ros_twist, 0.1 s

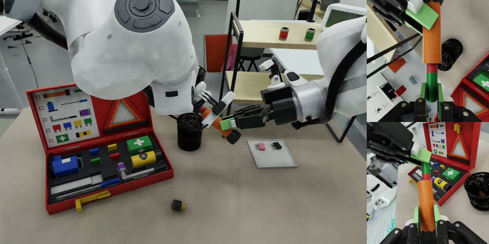R 410 -99 193, 2 93 -36, 91 -16 -39, 26. L 448 -10 243, 61 -23 -76, -50 64 -59, 17. Camera -83 26 582, 79 -4 -61, -2 -100 3

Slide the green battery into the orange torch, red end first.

right_twist: {linear: {x: 0.000, y: 0.000, z: 0.000}, angular: {x: 0.00, y: 0.00, z: 0.00}}
right_gripper: {position: 0.000}
left_twist: {linear: {x: -0.008, y: 0.021, z: 0.017}, angular: {x: 0.05, y: -0.07, z: 0.14}}
left_gripper: {position: 0.000}
